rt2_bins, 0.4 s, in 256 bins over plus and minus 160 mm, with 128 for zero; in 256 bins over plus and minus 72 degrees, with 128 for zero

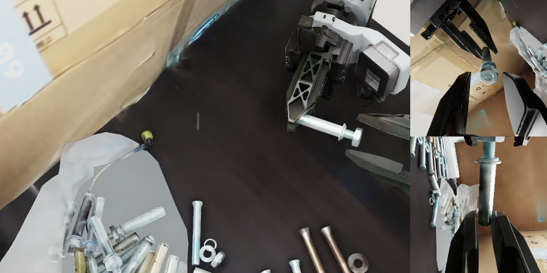R 272 -132 100, 90 44 -1, 8 -13 99, 10. L 245 -70 113, 40 -90 -16, 56 38 -74, 30. Camera 503 12 562, -29 -35 -89, -77 64 0

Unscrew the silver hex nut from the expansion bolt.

0 128 128 128 128 128 128 255 128 128 128 133 118 126 160
